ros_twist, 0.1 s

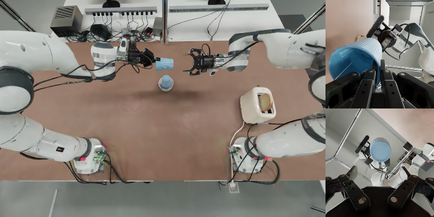R 468 -97 316, -1 100 -1, -79 -2 -61, 85. L 478 51 333, 0 -98 -18, 3 -18 98, 4. Camera -52 19 932, 35 1 -94, 0 -100 -1

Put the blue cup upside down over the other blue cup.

right_twist: {linear: {x: -0.001, y: 0.029, z: -0.001}, angular: {x: 0.00, y: 0.00, z: 0.00}}
right_gripper: {position: 0.085}
left_twist: {linear: {x: -0.003, y: -0.030, z: 0.001}, angular: {x: 0.00, y: 0.00, z: 0.00}}
left_gripper: {position: 0.000}
